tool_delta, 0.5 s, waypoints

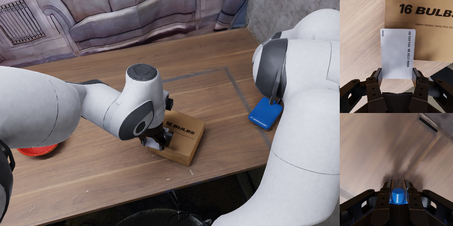R 425 844 676, -1 100 1, 78 1 -63, 20. L -54 769 427, 2 100 -1, 95 -3 -33, 50. Camera 889, 0 81 58, 100 0 0

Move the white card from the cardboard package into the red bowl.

R445473450498500503480 L476429486503501498460
